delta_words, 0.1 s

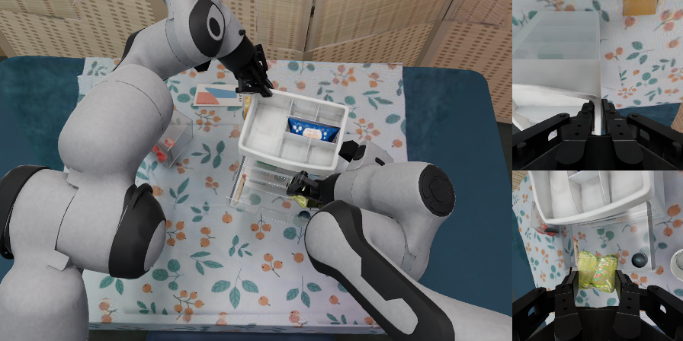R 102 859 348, -45 84 31, 79 53 -30, 41. L 31 891 619, 53 84 -14, 27 0 96, 8. Camera 1142, 1 91 42, 100 -1 0

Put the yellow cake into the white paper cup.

R right 25 down 3 near 12 tipnear 5 cw 4 tipleft 5 close 40 L close 8
